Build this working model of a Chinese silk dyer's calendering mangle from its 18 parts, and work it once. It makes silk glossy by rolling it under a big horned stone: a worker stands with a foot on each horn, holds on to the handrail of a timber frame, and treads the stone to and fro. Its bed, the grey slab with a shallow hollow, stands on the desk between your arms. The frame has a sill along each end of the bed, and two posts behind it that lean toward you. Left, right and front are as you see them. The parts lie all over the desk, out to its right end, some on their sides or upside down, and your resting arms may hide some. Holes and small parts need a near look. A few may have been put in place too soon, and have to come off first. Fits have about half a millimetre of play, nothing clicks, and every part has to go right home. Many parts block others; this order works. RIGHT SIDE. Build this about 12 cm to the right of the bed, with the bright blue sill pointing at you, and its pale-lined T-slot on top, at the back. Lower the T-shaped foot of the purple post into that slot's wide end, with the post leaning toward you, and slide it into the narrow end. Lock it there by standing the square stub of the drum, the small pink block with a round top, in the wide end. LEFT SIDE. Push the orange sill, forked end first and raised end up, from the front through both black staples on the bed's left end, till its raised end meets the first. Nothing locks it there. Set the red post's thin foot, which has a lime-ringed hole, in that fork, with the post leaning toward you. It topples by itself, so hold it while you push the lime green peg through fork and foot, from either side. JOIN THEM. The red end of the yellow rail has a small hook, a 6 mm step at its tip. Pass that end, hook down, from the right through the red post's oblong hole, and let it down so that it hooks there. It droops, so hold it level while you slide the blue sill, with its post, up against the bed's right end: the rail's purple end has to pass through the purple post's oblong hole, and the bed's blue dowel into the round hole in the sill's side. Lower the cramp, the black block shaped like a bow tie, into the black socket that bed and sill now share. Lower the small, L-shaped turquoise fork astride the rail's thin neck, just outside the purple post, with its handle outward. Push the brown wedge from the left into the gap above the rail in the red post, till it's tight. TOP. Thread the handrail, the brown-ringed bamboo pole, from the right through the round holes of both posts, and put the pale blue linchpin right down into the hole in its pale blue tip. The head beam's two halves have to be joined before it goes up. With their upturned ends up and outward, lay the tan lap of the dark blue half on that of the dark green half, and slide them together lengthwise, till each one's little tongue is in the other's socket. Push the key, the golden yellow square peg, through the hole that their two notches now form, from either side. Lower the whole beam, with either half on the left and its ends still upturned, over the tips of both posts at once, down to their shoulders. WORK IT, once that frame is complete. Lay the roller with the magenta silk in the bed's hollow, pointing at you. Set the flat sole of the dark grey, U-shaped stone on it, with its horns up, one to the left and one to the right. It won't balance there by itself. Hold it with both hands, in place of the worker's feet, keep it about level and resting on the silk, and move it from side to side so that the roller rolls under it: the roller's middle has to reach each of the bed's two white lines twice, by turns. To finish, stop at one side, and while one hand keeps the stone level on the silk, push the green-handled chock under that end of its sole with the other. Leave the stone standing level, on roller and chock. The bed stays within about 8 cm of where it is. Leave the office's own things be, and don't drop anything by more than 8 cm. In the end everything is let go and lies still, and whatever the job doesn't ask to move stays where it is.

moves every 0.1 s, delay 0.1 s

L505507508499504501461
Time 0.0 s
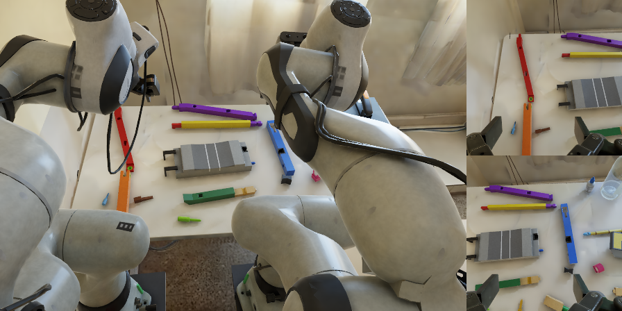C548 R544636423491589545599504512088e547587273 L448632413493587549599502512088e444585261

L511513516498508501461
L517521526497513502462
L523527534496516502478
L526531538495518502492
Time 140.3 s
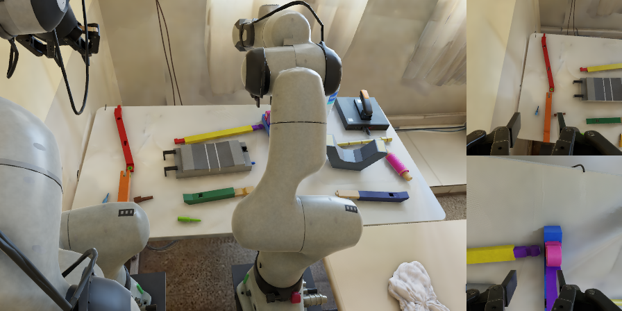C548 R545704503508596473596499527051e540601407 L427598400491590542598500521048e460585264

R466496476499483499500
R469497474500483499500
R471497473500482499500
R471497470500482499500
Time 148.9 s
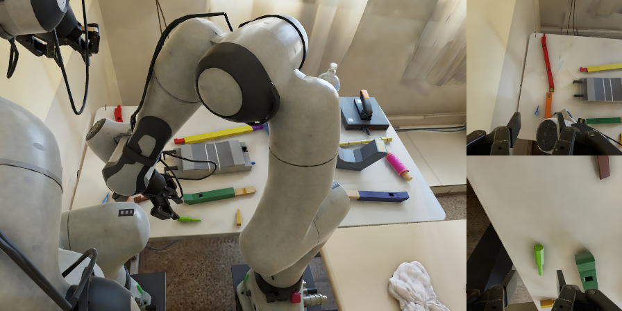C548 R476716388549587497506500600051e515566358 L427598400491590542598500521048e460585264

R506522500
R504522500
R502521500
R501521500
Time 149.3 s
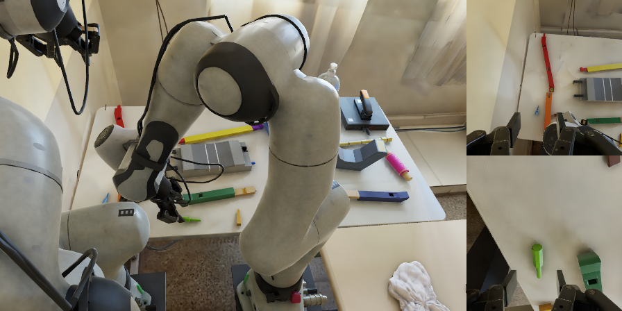C548 R480719388549587499505498600051e515566359 L427598400491590542598500521048e460585264

R500521500
R500521500
R499522500
R499522499
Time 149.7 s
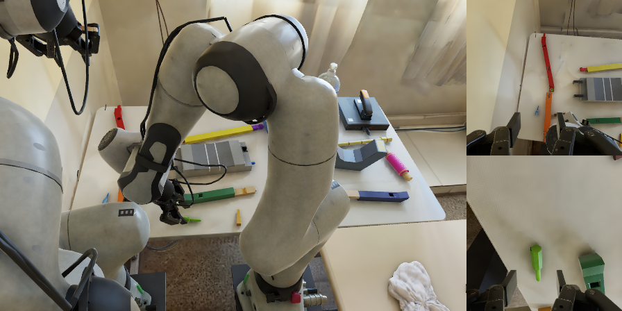C548 R481722388549587500505498600051e514567360 L427598400491590542598500521048e460585264

R498519499
R497516499
R496514500
R496513500
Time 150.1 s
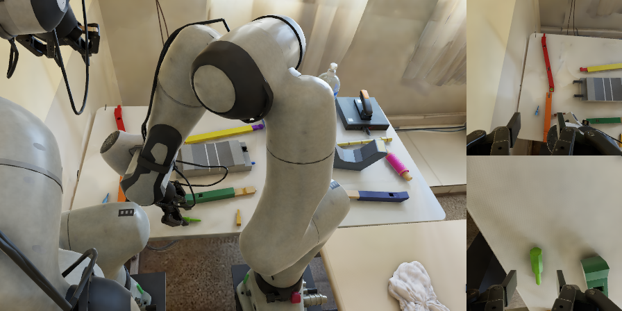C548 R482723387549587499505498600051e514568361 L427598400491590542598500521048e460585264

R496513500
R496512500
R497509500
R496505502
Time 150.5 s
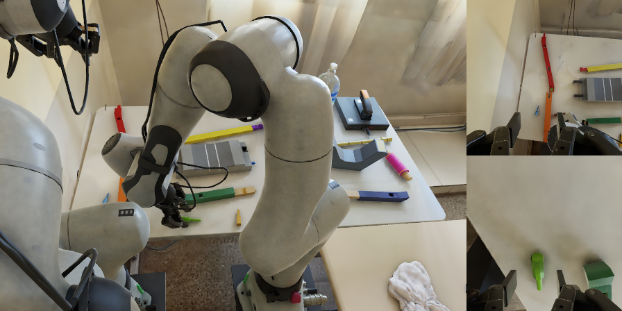C548 R482726387548588499506499600051e513568362 L427598400491590542598500521048e460585264

R496501503
R497499503
R500497502
R502497500
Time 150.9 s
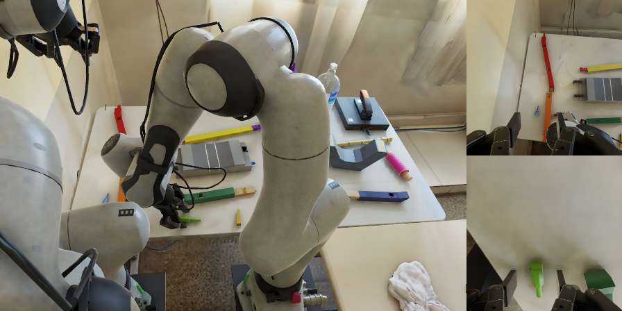C548 R480727387548588498506499600051e511570364 L427598400491590542598500521048e460585264

R503498500
R503498500
R503498500
R502498499
R502498499
R502498499
R502498499
R501498499
R501498499
R500498499
R500498499
R500498499
R500498499
R501498500
R501498500500500500460
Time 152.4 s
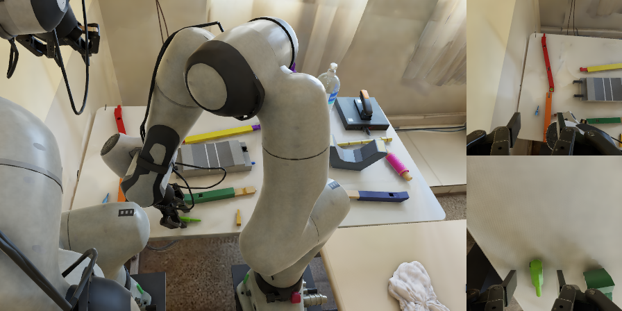C548 R480727387548588498506499600051e511570364 L427598400491590542598500521048e460585264

R501498500500500500460
R501498500500500500460
R501498500500500500467
R500499500500500500482
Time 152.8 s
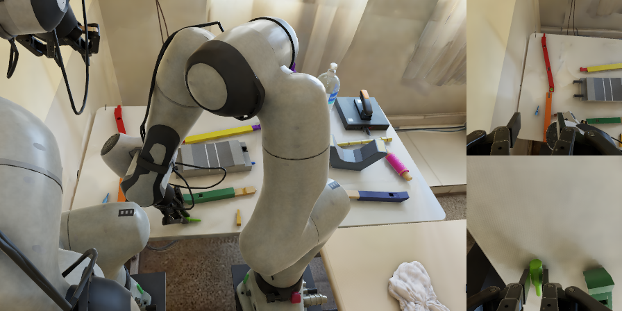C548 R481727387548588498506499600016e511570364 L427598400491590542598500521048e460585264

R500499500500500500487
R500500500500500500487
R500500500500500500487
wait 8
R500497500
R500494500
R497481502
